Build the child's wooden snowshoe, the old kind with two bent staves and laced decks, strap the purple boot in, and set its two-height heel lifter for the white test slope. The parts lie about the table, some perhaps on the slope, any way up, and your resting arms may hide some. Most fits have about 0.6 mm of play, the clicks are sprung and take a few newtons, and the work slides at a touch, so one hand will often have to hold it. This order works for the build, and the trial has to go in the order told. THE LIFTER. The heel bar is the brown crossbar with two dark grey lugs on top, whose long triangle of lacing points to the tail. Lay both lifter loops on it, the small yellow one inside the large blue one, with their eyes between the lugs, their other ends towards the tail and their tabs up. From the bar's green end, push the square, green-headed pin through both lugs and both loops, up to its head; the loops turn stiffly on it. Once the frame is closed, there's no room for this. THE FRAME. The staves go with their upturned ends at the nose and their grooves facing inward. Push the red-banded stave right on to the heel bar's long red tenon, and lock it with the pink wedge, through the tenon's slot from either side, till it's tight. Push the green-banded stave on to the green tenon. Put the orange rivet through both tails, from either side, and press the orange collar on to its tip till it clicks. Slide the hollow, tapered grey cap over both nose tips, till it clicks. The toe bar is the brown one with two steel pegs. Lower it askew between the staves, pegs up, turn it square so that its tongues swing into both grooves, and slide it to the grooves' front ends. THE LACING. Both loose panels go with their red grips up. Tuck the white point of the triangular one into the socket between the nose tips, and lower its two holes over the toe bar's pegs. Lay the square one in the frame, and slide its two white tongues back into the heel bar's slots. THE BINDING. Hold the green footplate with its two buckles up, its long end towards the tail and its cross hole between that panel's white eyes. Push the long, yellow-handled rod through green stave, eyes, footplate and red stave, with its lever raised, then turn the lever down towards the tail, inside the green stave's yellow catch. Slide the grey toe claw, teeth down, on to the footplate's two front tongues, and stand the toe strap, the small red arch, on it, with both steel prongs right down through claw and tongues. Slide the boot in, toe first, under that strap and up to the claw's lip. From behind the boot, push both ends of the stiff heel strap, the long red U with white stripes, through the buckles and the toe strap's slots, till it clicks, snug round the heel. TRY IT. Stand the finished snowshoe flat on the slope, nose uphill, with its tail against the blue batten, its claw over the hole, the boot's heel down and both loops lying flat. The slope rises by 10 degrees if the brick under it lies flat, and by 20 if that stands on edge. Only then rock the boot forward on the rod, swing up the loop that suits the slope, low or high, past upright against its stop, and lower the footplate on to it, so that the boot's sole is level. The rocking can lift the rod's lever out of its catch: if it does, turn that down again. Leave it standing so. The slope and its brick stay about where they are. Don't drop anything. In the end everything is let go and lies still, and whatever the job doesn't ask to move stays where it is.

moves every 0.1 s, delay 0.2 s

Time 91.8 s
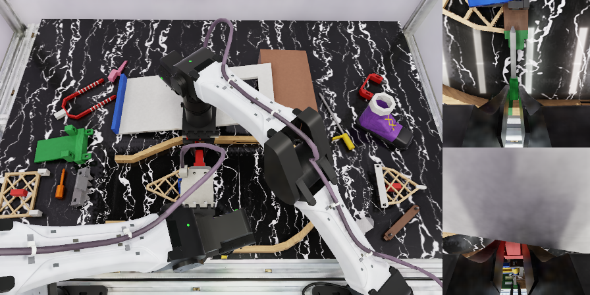C563 R491681337499600499600501500019 L491677288499587550600501500010

R499501502 L507500510
R499501502 L509497509502500497491
R499501502 L509497508502499497491
R499501502 L509497507502499497491
